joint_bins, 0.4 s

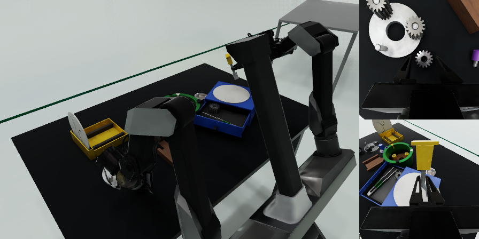R joints -20 78 -59 -11 60 -26, 418 -294 213, 64 65 -42, 71 -70 0, 10. L joints 18 83 -26 -17 -38 47, 293 329 31, 45 -38 -81, -65 -76 0, 53. Camera -218 593 694, 61 -53 -59, -66 -75 0

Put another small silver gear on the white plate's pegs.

128 128 128 128 128 128 0 125 137 135 110 130 126 147
